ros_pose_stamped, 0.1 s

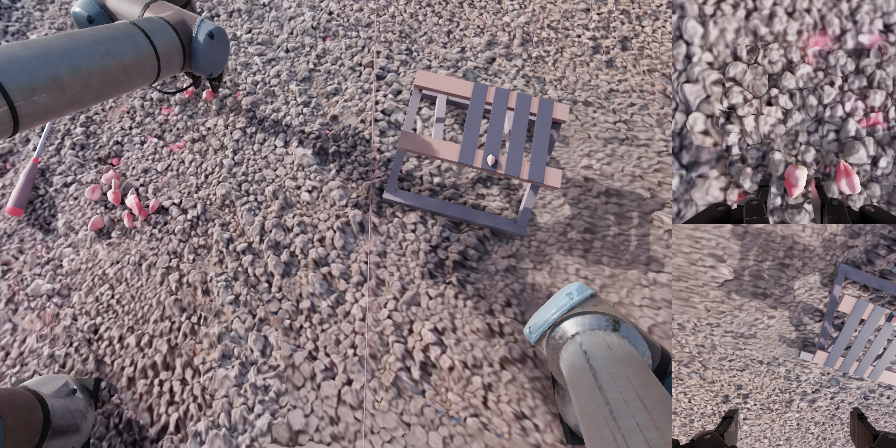R 380 -539 418, 47 2 -88, -2 100 1, 88. L 665 252 50, -1 0 -100, 32 95 0, 36. Camera 66 -5 764, 34 -2 -94, -3 -100 1
right_pose: {position: {x: 0.3802, y: -0.5388, z: 0.4185}, orientation: {x: -0.006, y: 0.970, z: 0.009, w: 0.244}}
right_gripper: {position: 0.0875}
left_pose: {position: {x: 0.6648, y: 0.2518, z: 0.0497}, orientation: {x: -0.162, y: -0.987, z: -0.001, w: 0.003}}
left_gripper: {position: 0.0362}

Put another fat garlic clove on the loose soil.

right_gripper: {position: 0.0876}
left_pose: {position: {x: 0.6657, y: 0.2511, z: 0.0564}, orientation: {x: -0.162, y: -0.987, z: -0.001, w: 0.002}}
left_gripper: {position: 0.0382}
